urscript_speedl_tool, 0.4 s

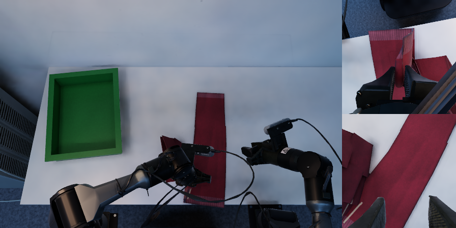R 247 834 208, -46 81 38, 86 29 43, 34. L 62 884 115, 22 97 -8, -96 23 18, 11. Camera 1063, 0 93 36, 100 0 0

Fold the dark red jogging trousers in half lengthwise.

speedl(in_tool([0.000, 0.000, 0.000, 0.00, 0.00, 0.00]), a=5) # right
rq_move(168) # right
speedl(in_tool([-0.005, -0.120, 0.158, -0.27, -0.02, -0.03]), a=5) # left
rq_move(255) # left
